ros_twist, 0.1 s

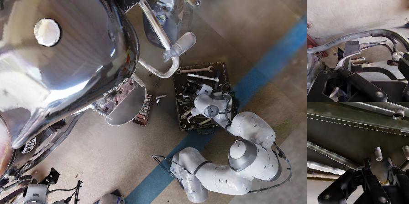R 381 -520 33, 49 -9 -87, 18 98 0, 30. L 348 323 367, 47 1 -88, -2 100 0, 88. Camera 314 -201 1399, 8 -6 -100, -50 -87 1

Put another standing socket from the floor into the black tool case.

right_twist: {linear: {x: 0.000, y: 0.000, z: 0.000}, angular: {x: 0.00, y: 0.00, z: 0.00}}
right_gripper: {position: 0.030}
left_twist: {linear: {x: 0.000, y: 0.000, z: 0.000}, angular: {x: 0.00, y: 0.00, z: 0.00}}
left_gripper: {position: 0.089}
